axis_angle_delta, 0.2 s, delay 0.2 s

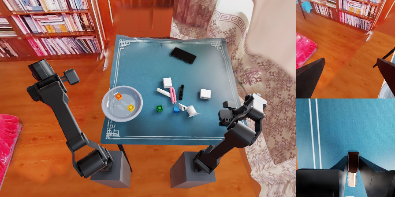R 210 -374 36, 3 24 -97, 100 -5 1, 15. L 294 435 283, 62 43 -65, 56 -83 -2, 86. Camera -146 33 920, 50 0 -87, 1 -100 1

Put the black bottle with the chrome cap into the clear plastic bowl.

right position: 2.0 8.2 4.8; rotation: 0.21 -0.01 -0.98 3.3; gripper: 1.0
left position: 0.0 0.0 0.0
